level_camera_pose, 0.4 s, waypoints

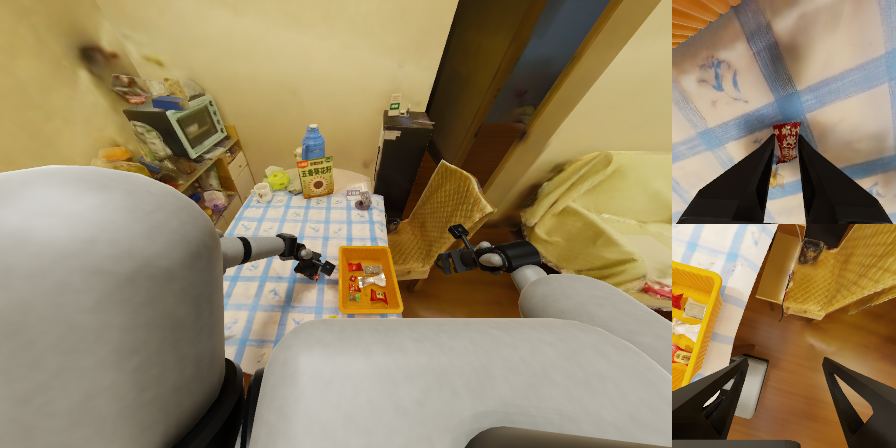R 393 563 364, -13 87 48, 97 0 26, 89. L -91 694 380, 16 98 -7, -43 0 -90, 27. Base. Camera 711, 0 72 69, 100 0 0
R598641341487587548597500526089 L477674345516598493457500410027 B500500500

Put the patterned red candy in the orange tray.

L492650337510600499486501401023
